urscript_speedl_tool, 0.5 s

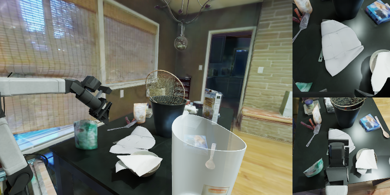R -217 291 699, 50 70 51, 72 -1 -69, 54. Camera 518, 1 22 98, 100 -2 0

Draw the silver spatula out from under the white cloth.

speedl(in_tool([0.050, -0.130, 0.224, -0.04, -0.35, 0.06]), a=5)
rq_move(139)
